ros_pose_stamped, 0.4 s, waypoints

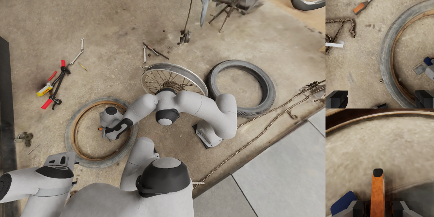R 381 467 19, 3 57 -82, 95 -28 -15, 28. L 112 564 302, -2 -3 -100, 94 -35 0, 78. Camera -20 132 961, 33 -16 -93, -47 -88 -1
right_pose: {position: {x: 0.3815, y: 0.4671, z: 0.0195}, orientation: {x: -0.777, y: -0.556, z: -0.186, w: 0.231}}
right_gripper: {position: 0.0277}
left_pose: {position: {x: 0.1119, y: 0.5644, z: 0.3016}, orientation: {x: 0.822, y: 0.569, z: -0.014, w: 0.007}}
left_gripper: {position: 0.0780}

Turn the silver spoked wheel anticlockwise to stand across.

right_pose: {position: {x: 0.3805, y: 0.4667, z: 0.0812}, orientation: {x: -0.778, y: -0.556, z: -0.184, w: 0.227}}
right_gripper: {position: 0.0321}
left_pose: {position: {x: 0.1118, y: 0.5644, z: 0.3018}, orientation: {x: 0.822, y: 0.569, z: -0.014, w: 0.007}}
